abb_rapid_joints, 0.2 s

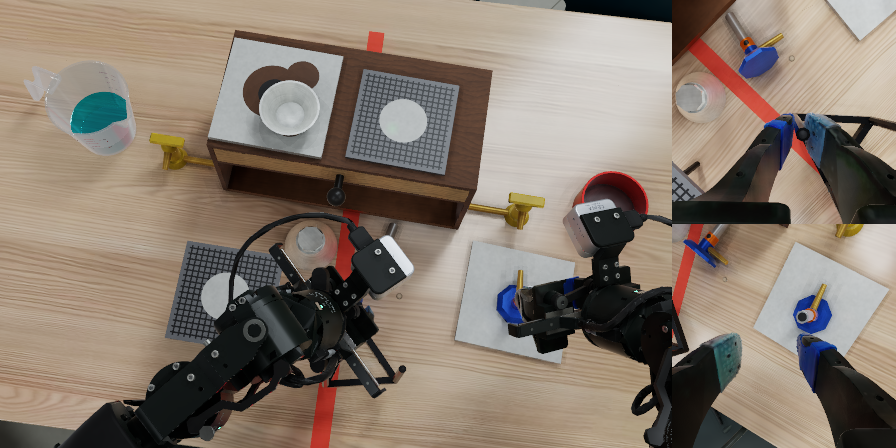R joints 0 43 -6 92 58 19 -63, 275 -200 132, 32 41 -85, 40 -87 -27, 35. L joints -3 -8 39 101 -7 -5 67, 238 -28 109, 35 -35 -87, -72 -70 -1, 7. Camera 66 -31 899, 31 5 -95, 16 -99 0
T_ROB_R: MoveAbsJ [0.2,43.5,-6.1,91.8,58.4,19.3,-62.6], vmax, fine, tool0;
T_ROB_R: g_MoveTo 34.5;
T_ROB_L: MoveAbsJ [-3.2,-8.2,39.3,101.1,-7.0,-5.3,67.2], vmax, fine, tool0;
T_ROB_L: g_MoveTo 7.1;

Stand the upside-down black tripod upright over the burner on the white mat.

T_ROB_R: MoveAbsJ [3.7,43.3,-2.9,90.7,70.4,12.5,-70.9], vmax, fine, tool0;
T_ROB_R: g_MoveTo 35.6;
T_ROB_L: MoveAbsJ [-4.1,-10.0,41.1,101.2,-8.5,-3.6,66.2], vmax, fine, tool0;
T_ROB_L: g_MoveTo 0.0;
